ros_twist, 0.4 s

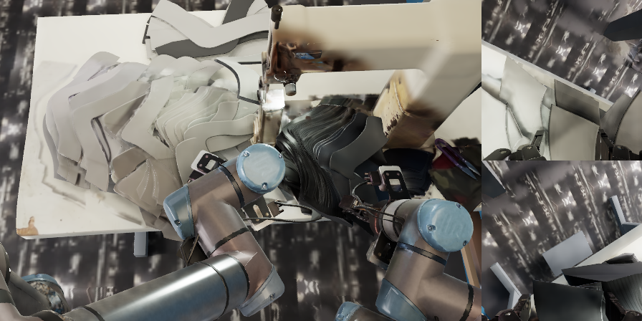R 316 -241 55, 30 12 -95, 46 85 26, 82. L 376 45 44, 16 19 -97, -46 88 10, 61. Camera 77 29 1011, 37 -2 -93, -4 -100 0

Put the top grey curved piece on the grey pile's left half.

right_twist: {linear: {x: 0.000, y: 0.000, z: -0.001}, angular: {x: 0.00, y: 0.00, z: 0.00}}
right_gripper: {position: 0.082}
left_twist: {linear: {x: -0.002, y: 0.001, z: 0.004}, angular: {x: -0.01, y: 0.01, z: 0.00}}
left_gripper: {position: 0.037}
